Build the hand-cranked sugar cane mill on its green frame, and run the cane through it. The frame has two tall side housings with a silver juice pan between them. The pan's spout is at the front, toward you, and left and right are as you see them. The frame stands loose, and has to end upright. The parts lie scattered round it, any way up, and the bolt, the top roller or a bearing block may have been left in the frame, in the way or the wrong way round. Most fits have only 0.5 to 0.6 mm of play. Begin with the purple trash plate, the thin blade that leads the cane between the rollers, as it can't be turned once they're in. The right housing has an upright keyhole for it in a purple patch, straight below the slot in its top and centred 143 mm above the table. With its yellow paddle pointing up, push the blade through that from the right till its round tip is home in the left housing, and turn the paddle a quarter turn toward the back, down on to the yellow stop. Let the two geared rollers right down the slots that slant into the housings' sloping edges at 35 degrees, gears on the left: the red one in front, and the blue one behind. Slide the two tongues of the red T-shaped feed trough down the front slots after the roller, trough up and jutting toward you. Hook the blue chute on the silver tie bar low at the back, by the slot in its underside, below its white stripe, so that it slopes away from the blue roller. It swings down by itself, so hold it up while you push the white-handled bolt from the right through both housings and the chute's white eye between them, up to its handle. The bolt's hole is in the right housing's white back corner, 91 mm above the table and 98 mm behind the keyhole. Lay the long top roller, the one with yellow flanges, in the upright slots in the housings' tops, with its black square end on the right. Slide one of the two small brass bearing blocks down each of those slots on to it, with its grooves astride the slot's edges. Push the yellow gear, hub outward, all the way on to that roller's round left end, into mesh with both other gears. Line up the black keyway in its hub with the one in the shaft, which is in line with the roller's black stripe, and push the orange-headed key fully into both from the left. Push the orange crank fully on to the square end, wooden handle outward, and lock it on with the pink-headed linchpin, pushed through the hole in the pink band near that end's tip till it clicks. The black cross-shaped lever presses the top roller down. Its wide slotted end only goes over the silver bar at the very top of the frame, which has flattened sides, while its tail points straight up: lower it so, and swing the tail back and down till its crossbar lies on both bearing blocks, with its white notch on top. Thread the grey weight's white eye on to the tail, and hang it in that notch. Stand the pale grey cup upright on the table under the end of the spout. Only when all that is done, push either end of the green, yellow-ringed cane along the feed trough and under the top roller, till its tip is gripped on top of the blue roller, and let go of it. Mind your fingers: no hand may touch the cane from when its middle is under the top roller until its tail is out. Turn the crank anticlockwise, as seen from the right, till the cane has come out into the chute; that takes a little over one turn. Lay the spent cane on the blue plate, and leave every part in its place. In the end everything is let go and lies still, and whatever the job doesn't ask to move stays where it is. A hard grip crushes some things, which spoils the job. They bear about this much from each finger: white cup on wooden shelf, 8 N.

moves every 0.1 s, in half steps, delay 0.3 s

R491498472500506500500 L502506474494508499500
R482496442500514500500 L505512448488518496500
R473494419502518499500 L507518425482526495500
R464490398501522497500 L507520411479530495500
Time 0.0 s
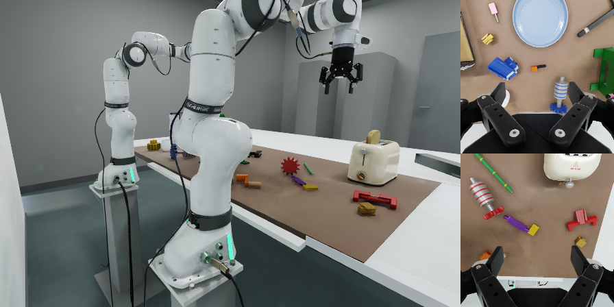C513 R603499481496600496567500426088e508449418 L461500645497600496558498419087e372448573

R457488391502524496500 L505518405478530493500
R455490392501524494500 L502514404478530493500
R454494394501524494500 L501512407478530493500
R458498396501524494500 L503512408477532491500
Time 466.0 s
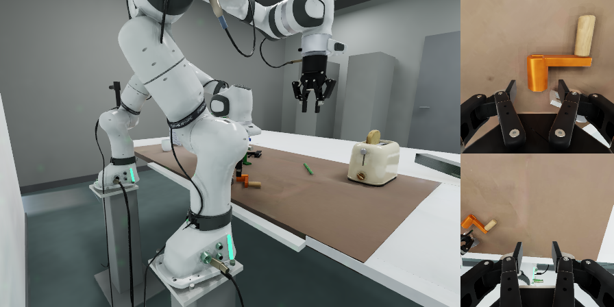C513 R567512446500600500570500428042e464450387 L510577486500600507490507401061e416474546

L497526499
L497520499
L497514499
L497508499
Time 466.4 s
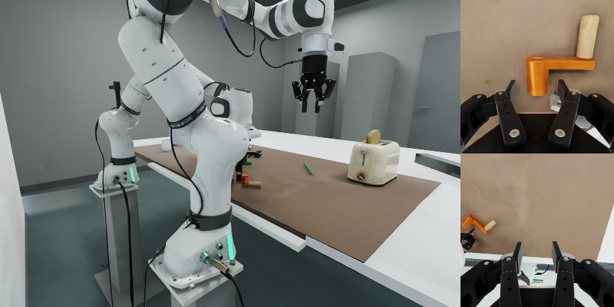C513 R567512446500600500570500428042e464450387 L510580486500600507490507401061e417475546

L497506499
L497504502
L497502502
L498500504
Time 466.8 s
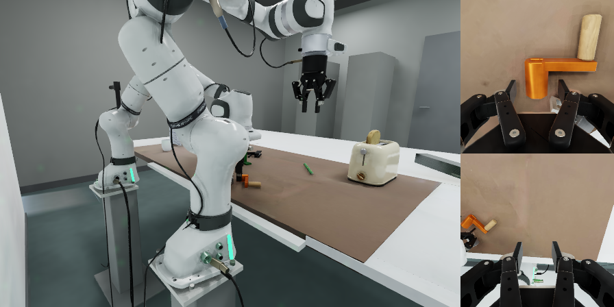C513 R567512446500600500570500428042e464450387 L510582486500600507490507401061e417475546

L498496504
L499496503
L498494501
L498494501
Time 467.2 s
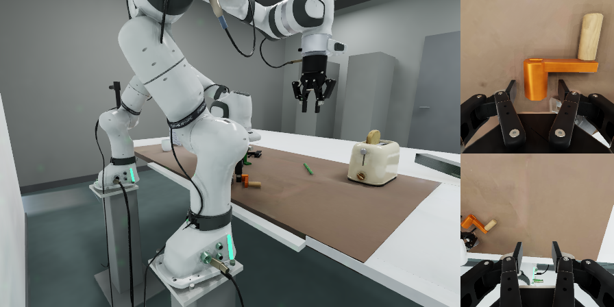C513 R567512446500600500570500428042e464450387 L510583486500600507491507401061e417475546

L498494501
L497496502
L497496502
hold
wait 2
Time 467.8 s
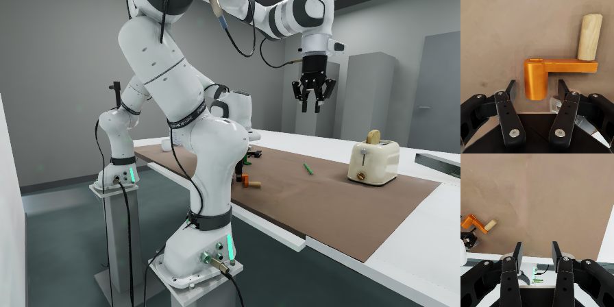C513 R567512446500600500570500428042e464450387 L510582486501600507491507401061e417475546

hold
L500502500498502501460
L500502500498502501460
L500500500498502501460
